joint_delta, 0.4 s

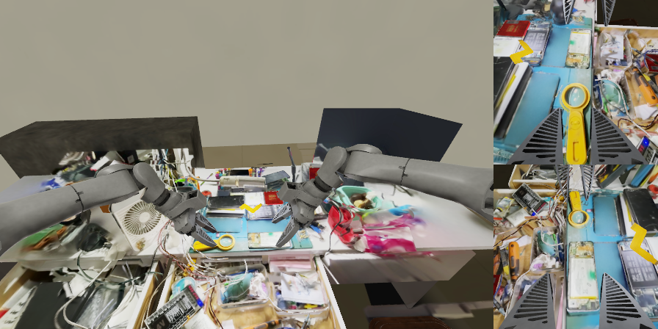R joints 17 -51 -83 -93 26 -28 57, 519 -78 72, -1 48 -88, 100 2 0, 91. L joints 0 62 67 -95 -24 25 -57, 516 157 50, 7 -52 -85, -99 -13 0, 50. Base. Camera 50 25 666, 84 1 -54, 0 -100 -1

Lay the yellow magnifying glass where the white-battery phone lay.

R500500500500500500500501 L502501500500502500500501
